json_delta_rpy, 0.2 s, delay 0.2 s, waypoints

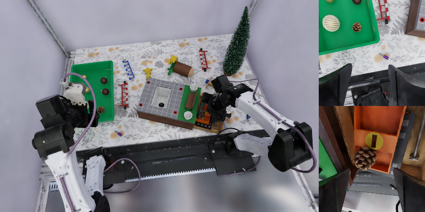R 157 -201 81, 18 25 -95, -37 -88 -30, 76. L 153 301 251, 73 -15 -66, -19 -98 1, 63. Camera -167 44 881, 46 -3 -89, -11 -99 -2

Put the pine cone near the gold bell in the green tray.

{"right": {"position": {"x": 5.8, "y": 4.4, "z": -18.2}, "rotation": {"roll": -0.1, "pitch": -0.3, "yaw": -2.3}}, "left": {"position": {"x": 0.1, "y": -0.1, "z": 0.4}, "rotation": {"roll": 0.2, "pitch": 0.0, "yaw": 0.2}, "grip": 0.75}}
